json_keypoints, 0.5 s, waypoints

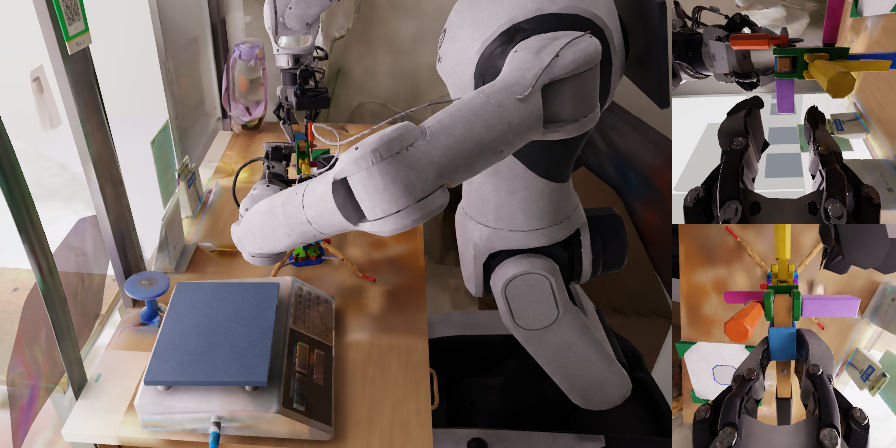R 398 -59 273, -6 31 -95, 96 28 3, 24. L 422 26 280, 2 -100 -1, 2 1 -100, 38. Camera 245 1013 825, 6 -81 -58, -100 -7 0
{"right": {"points": [406.2, -96.4, 386.6, 377.3, -64.9, 272.3, 419.6, -52.5, 273.6]}, "left": {"points": [419.2, 146.4, 281.3, 422.7, 26.8, 251.2, 421.7, 26.2, 308.7]}}

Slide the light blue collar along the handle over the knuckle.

{"right": {"points": [407.0, -97.8, 386.8, 386.2, -64.5, 272.6, 412.7, -56.7, 273.4]}, "left": {"points": [419.5, 166.8, 281.8, 423.5, 47.3, 251.2, 422.6, 46.5, 309.0]}}
